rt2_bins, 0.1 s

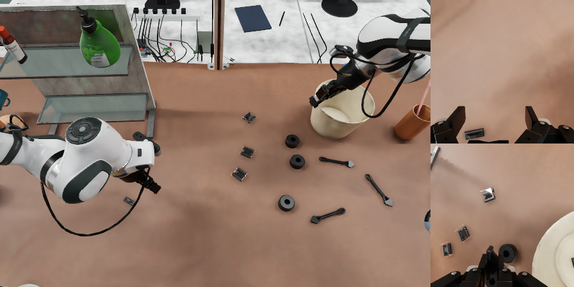R 616 -326 193, 1 50 -87, 49 -76 -43, 16. L 355 215 97, 12 -16 -98, -61 -79 6, 80. Camera 14 2 887, 53 0 -85, 2 -100 1

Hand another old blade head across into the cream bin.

0 133 118 126 124 124 127 254 125 136 123 131 131 132 28
